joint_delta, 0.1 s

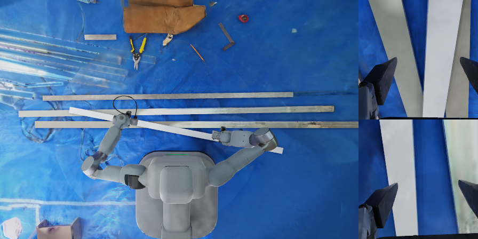R joints 15 34 -126 108 46 -27 9, 170 -327 74, 1 0 -100, 99 -17 1, 75. L joints 63 -33 6 -96 33 16 62, 286 349 83, 1 0 -100, -99 17 -1, 75. Camera 387 -6 2408, -5 -1 -100, -1 -100 1

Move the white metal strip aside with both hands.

R487496494512503499522501 L509506503490501498499501
